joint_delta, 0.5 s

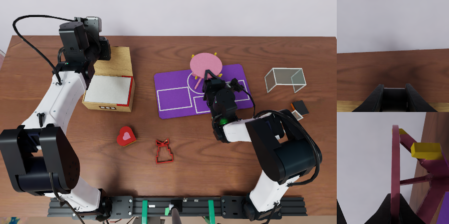R joints 20 114 39 68 12 92, 469 -121 139, 98 13 -13, -13 -2 -99, 5. L joints 2 105 79 -5 6 3, 544 265 227, 86 -6 -51, -7 -100 0, 20. Camera 67 36 793, 35 -1 -94, 0 -100 1

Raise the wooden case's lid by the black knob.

R491505507500488498495 L501505508489504504526
